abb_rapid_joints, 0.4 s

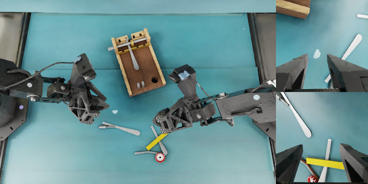R joints 7 -1 43 -23 12 90, -34 -67 80, 2 61 -80, 48 -70 -52, 45. L joints 1 -7 55 -7 0 -25, 12 104 75, 2 -67 -74, -83 -42 36, 24. Camera -134 -1 685, 28 1 -96, 1 -100 0
T_ROB_R: MoveAbsJ [7.1,-0.6,42.6,-23.3,12.4,89.9], vmax, fine, tool0;
T_ROB_R: g_MoveTo 45.2;
T_ROB_L: MoveAbsJ [0.9,-6.9,54.6,-7.1,0.0,-25.3], vmax, fine, tool0;
T_ROB_L: g_MoveTo 24.5;

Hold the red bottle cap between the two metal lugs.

T_ROB_R: MoveAbsJ [15.4,5.4,31.0,-14.9,31.8,104.5], vmax, fine, tool0;
T_ROB_R: g_MoveTo 44.1;
T_ROB_L: MoveAbsJ [-8.7,-8.0,62.4,-18.7,-15.1,-2.7], vmax, fine, tool0;
T_ROB_L: g_MoveTo 24.7;
